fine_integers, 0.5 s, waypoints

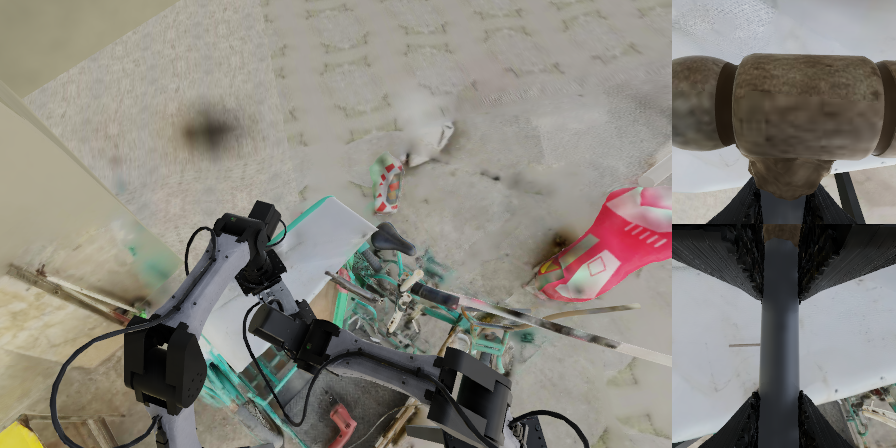R 296 115 81, 55 30 -78, 48 -88 1, 19. L 359 149 77, -11 -4 -99, 48 -88 -2, 19. Camera 70 2 916, 47 -3 -88, -9 -100 -2
29641,11459,8126,-27330,-7086,-9681,1936,35907,14931,7727,30234,7787,-1870,1946

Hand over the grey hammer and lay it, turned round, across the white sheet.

29682,11559,8298,-27279,-7072,-9724,4970,35965,14875,7927,30190,7747,-1784,0
